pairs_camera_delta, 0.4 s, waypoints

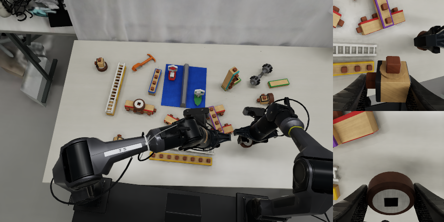R 313 115 899, -17 49 86, 99 7 15, 51. L 141 98 772, 40 21 89, 92 -8 -39, 42. Camera 950, 2 -39 -92

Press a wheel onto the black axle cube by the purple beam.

R: position x=-78 y=-34 z=-99 rotation rx=+20.2 ry=-20.3 rz=+9.4 grip=-40 | L: position x=-28 y=-52 z=-35 rotation rx=-14.2 ry=+5.6 rz=-25.0 grip=-42
